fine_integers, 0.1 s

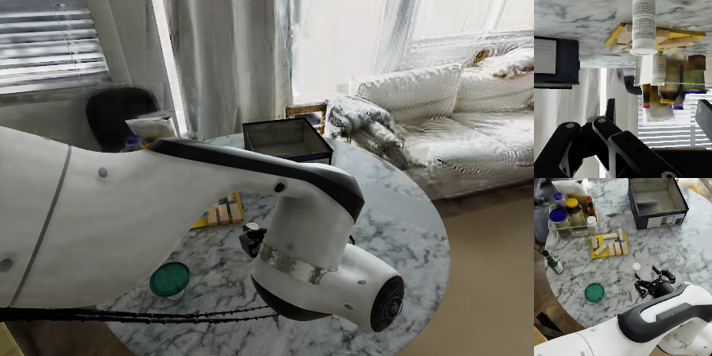R 588 -273 158, 36 84 -40, -92 39 0, 75. Camera 230 -571 602, 65 51 -57, 60 -80 -2
58762,-27259,15751,-11375,17239,7425,7500

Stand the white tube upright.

58948,-27265,15723,-11295,17272,7332,7520
